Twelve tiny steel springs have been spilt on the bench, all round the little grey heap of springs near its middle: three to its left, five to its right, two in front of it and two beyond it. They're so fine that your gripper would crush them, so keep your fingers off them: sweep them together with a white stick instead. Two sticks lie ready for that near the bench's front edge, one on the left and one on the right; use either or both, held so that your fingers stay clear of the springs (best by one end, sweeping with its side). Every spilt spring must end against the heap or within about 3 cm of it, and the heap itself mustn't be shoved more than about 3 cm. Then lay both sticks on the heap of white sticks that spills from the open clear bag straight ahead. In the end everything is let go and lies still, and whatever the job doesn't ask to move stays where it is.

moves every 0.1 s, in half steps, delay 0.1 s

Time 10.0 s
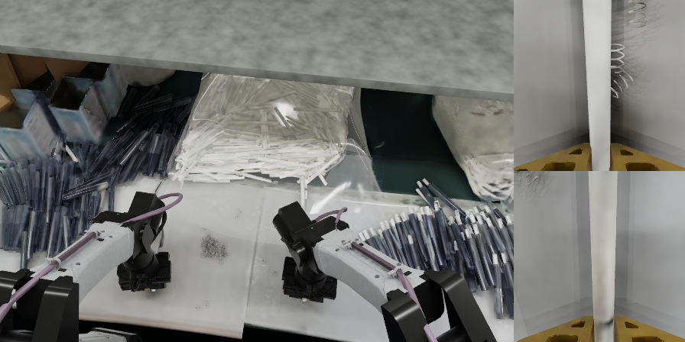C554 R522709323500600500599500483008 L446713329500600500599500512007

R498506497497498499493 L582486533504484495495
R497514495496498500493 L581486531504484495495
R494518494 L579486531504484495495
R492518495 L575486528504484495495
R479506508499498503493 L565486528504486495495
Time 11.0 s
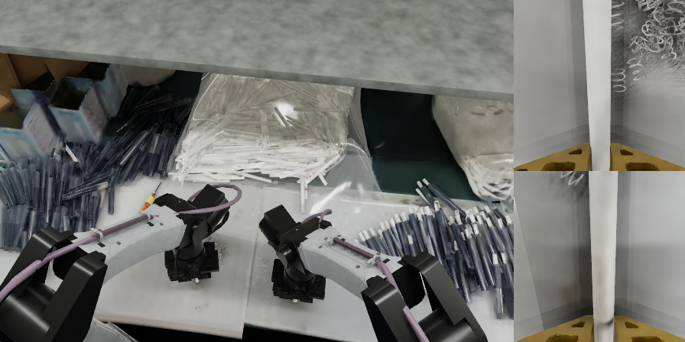C554 R515713325502600499599498486008 L466706334501600502599499516007

R415490519500504507493 L514416597517482475495
R415490519500504507493 L516440618514478470495
R414490517498506508493 L519452628513480468495
R415490516498506508493 L523452630514482465495
R415490516497506507493 L526446635519482462495
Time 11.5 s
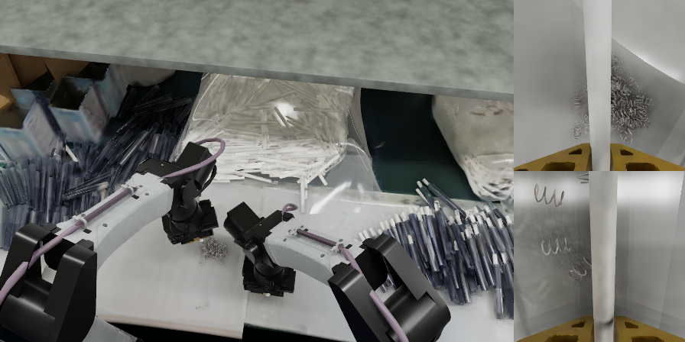C554 R499713328501600500599499486008 L469695358517598514593479530007

R414492514497506507493 L526446638522480460495
R414492514497504507493 L525456636522480460495
R416492513499504506493 L524462634520478461495
R422492512499504506493 L524470634520478461495
R428492510499504506493 L523474637521478463495
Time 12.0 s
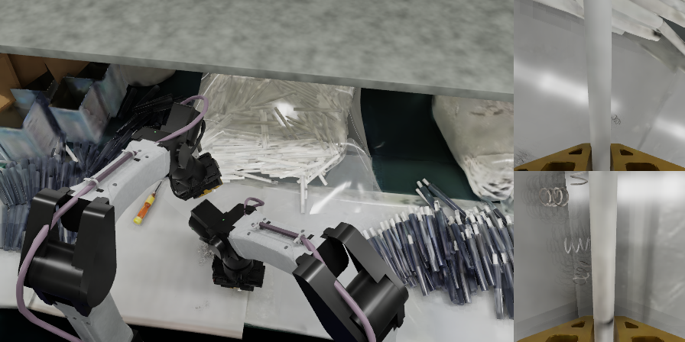C554 R485713330501600500599499486008 L474692385535587533582454535007

R438494511499504506493 L520478632520478464495
R446494508499504506493 L518478629518478465495
R466452510503504508493 L511478604514480470495
R480408510507504512493 L507476586513482475495
R493404497508484509493 L501476554508488483495
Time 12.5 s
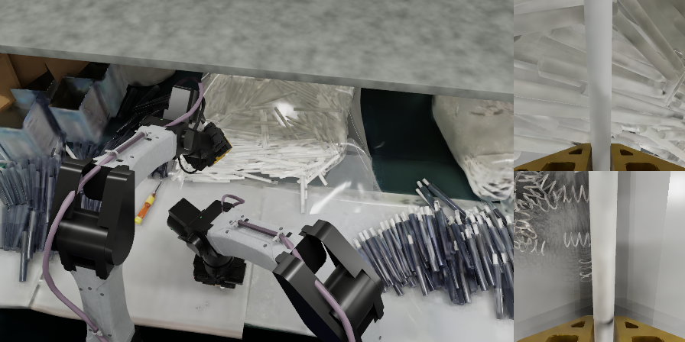C554 R480709330502600499599497485008 L478692405544576547569438537007

R502408485508466509493 L496474535504492488495
R499432477508442509493 L492474524504494491495
R499460472507424507493 L492474524505496492495
R507478462504412502493 L492476521506496494495
R509486461503408501493 L492476521506496494495
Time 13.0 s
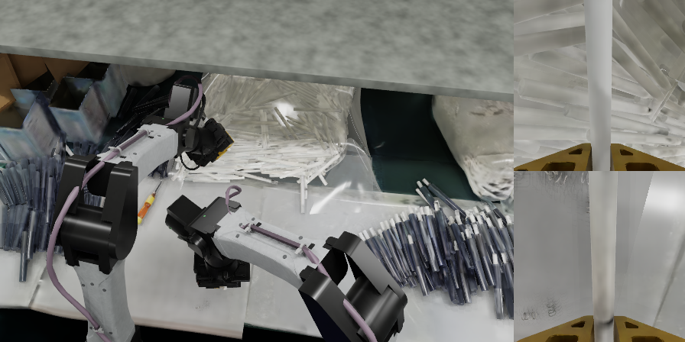C554 R482702323501600500598499522008 L478691407545575548566435538007

R505482464504404502493 L493480519504496495495
R504478465503404505493 L496488512
R504478465503404505493 L499496506
R504480465503404505493
R503482463503402505493
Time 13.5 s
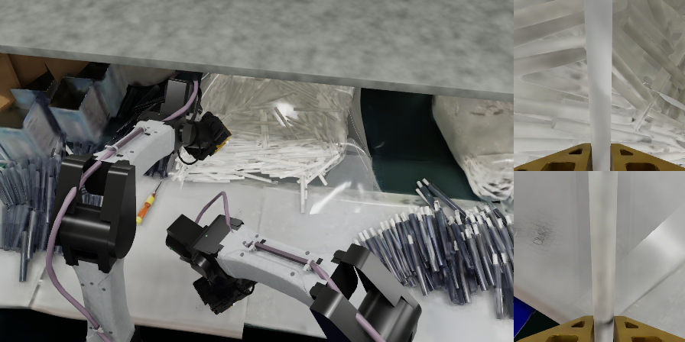C554 R485702316502600499574499567008 L477689409546573550565434538007

R504482462503402505493
R504484462503404505493
R504484465503406505493
R504518473501426502493
R504552481499446498493
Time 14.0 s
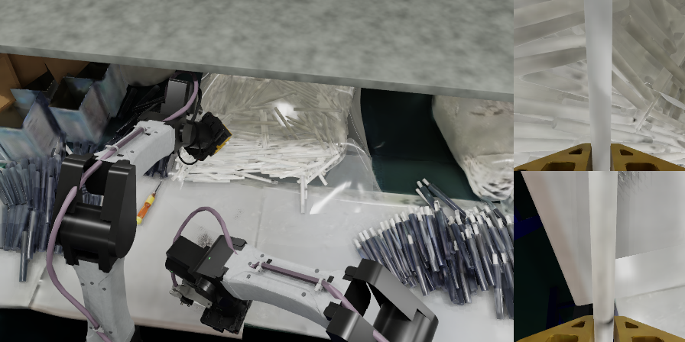C554 R486704309500600501524499597008 L477689409546573550565434538007

R507554489497468495493 L498514489497500502495
R506544491496482493493 L496530479492500503495
R501524494496490498493 L496528479492500503495
R500510496497492499493 L496528479492500503495
R500504496 L496528479492500503495
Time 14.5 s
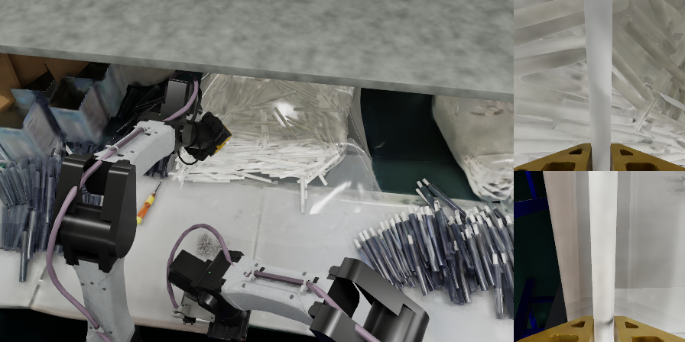C554 R487711308503600500515500599008 L477689409546573550565433538007

R500502496 L496528479492500503495
R500502496 L496528479492500503495
R500502496 L497526481492500503495
R500502496 L498518485494500502495
R500502496 L499508491
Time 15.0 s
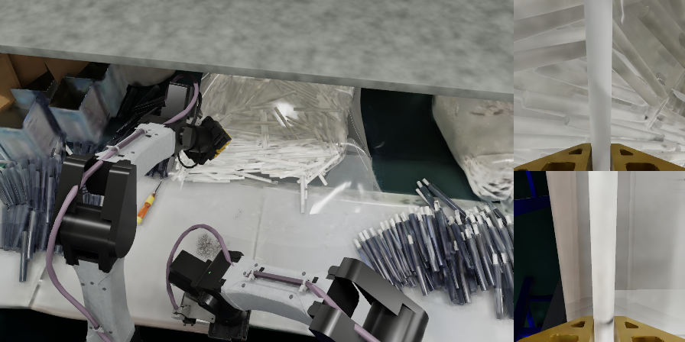C554 R487711308503600500513500599008 L477692407546575548565435539007

L498506494
L500502496
hold
hold
hold
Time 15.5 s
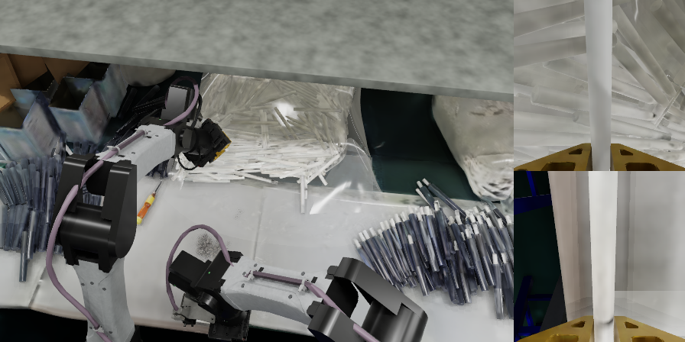C554 R487711308503600500512500599008 L477693407546575547565435540007

hold
R490498506502502503493
R479494516
R480496525503502505493
R478494533504502507493
R488494548506502506493
R494496561507502503493
R500494578507504503493
